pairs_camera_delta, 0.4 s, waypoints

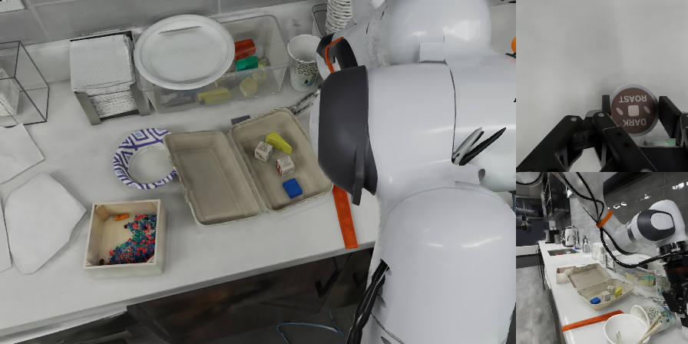R 316 -185 973, 39 41 83, 15 86 -49, 50. Camera 802, 0 -50 -86

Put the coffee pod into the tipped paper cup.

position x=-14 y=-15 z=-117 rotation rx=+7.7 ry=+8.6 rz=+30.1 grip=-40
